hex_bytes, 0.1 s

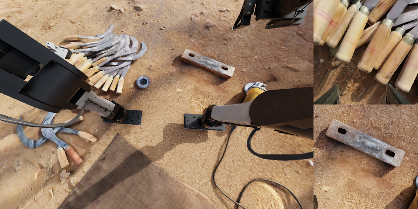R 300 245 338, 4 89 46, 100 -1 -6, 98. L -454 436 317, -10 85 52, 97 21 -15, 49. Camera 601, -3 96 29, 100 4 0

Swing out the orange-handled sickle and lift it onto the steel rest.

8008008008008008000008437FE84D79F80D8AB7D7
